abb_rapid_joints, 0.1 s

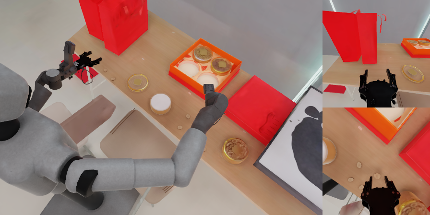R joints 62 51 -65 -55 23 56 51, 533 -442 42, 19 8 -98, 42 -91 1, 46. L joints 1 9 2 -103 -7 26 -6, 569 231 134, 96 -16 -25, -16 -99 1, 70. Camera -52 -515 1096, 45 25 -86, 47 -88 0
T_ROB_R: MoveAbsJ [61.8,51.5,-65.4,-54.6,22.7,55.7,50.7], vmax, fine, tool0;
T_ROB_R: g_MoveTo 46.1;
T_ROB_L: MoveAbsJ [1.2,9.5,1.6,-103.1,-7.3,26.1,-6.1], vmax, fine, tool0;
T_ROB_L: g_MoveTo 70.2;

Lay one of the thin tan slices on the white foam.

T_ROB_R: MoveAbsJ [60.3,50.7,-64.8,-53.7,23.3,54.9,49.4], vmax, fine, tool0;
T_ROB_R: g_MoveTo 41.2;
